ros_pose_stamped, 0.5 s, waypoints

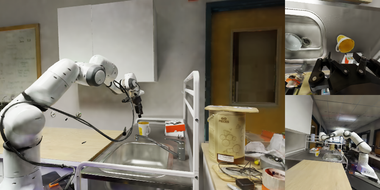R 784 163 179, 25 -12 -96, 80 58 13, 87. Camera -100 -726 403, 71 70 -5, 70 -71 -1
pose: {position: {x: 0.7841, y: 0.1625, z: 0.1788}, orientation: {x: 0.456, y: 0.879, z: 0.002, w: 0.140}}
gripper: {position: 0.0874}

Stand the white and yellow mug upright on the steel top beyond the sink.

pose: {position: {x: 0.7850, y: 0.1627, z: 0.1763}, orientation: {x: 0.457, y: 0.879, z: 0.002, w: 0.139}}
gripper: {position: 0.0876}
